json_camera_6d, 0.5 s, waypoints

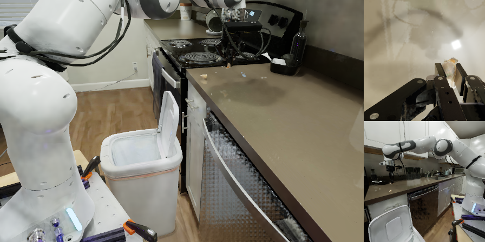R 199 -246 1010, 1 86 51, -98 11 -18, 18. Camera 359, 0 -87 -49
{"arm": {"position": [0.199, -0.246, 1.010], "rotation": [0.212, 0.494, -0.843, -0.977, 0.114, -0.179], "gripper": 0.018}}

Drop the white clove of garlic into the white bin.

{"arm": {"position": [0.193, -0.244, 1.002], "rotation": [0.213, 0.482, -0.850, -0.977, 0.095, -0.191], "gripper": 0.000}}
